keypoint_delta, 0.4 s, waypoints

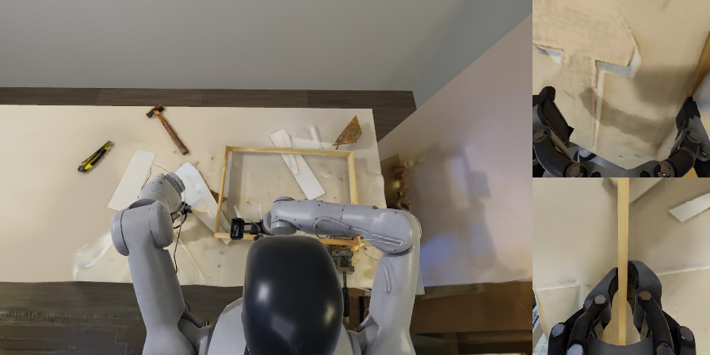R -50 1111 308, -39 92 -1, 5 3 100, 9. L -358 1149 375, -11 98 -13, 65 17 74, 121. Camera 1161, -1 90 44, 100 1 0

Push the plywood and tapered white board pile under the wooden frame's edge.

R500500500500500509499500491 L525501524499501502503500499
